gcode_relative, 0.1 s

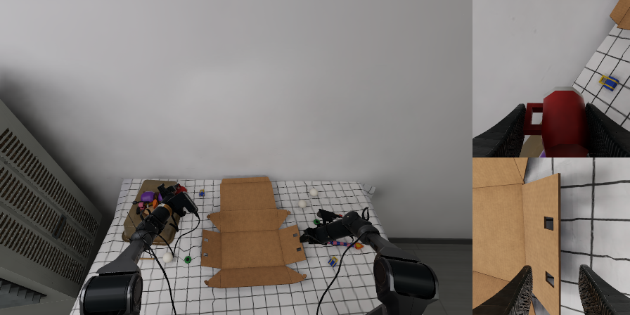R 300 -229 81, 12 47 -87, 6 -88 -47, 36. L 440 279 202, 90 -15 -42, -43 -55 -71, 45. Camera -67 48 936, 69 1 -73, 1 -100 0

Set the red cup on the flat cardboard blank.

T2 G91 G1 X-1.2 Y-14.3 Z-5.2 A-1.5 B0.3 C-2.0 S40.3
